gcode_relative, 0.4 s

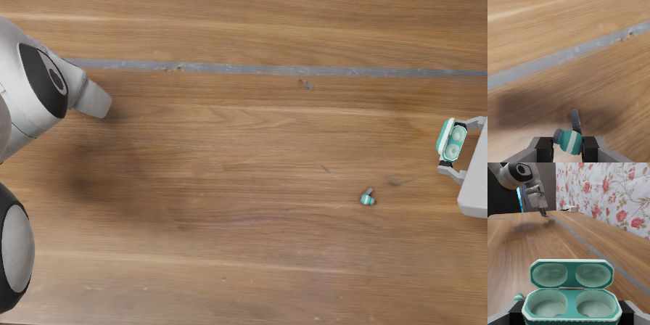R 540 -321 112, 38 81 -45, 91 -42 0, 61. L 657 293 58, 18 -22 -96, -44 -89 12, 22. Camera 154 1 1008, 37 0 -93, 0 -100 0

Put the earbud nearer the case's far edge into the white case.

T1 G91 G1 X0.0 Y0.0 Z0.0 A0.0 B0.0 C0.0 S55.0
T2 G91 G1 X-8.7 Y-41.5 Z20.2 A-1.8 B5.1 C4.2 S18.2
